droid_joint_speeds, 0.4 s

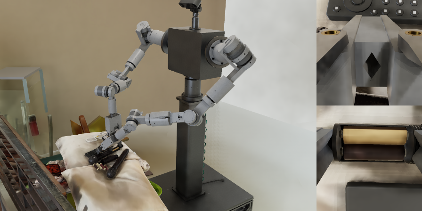R joints 146 -96 -111 -46 21 96 -68, 543 -94 90, -1 0 -100, 96 29 -1, 58. L joints 44 100 -50 -42 -54 34 36, 649 -69 105, 25 -71 -66, -94 -33 0, 0. Torso joints 86. Base. Camera 1174 1423 947, -49 -80 -34, -85 53 0

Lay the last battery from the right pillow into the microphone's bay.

[0.00, 0.00, 0.00, -0.03, 0.00, 0.03, 0.00, 0.23, 0.00, 0.00, 0.00, 0.00, 0.00, 0.00, 0.00, 1.00, 0.000, 0.000, 0.000, 0.000]
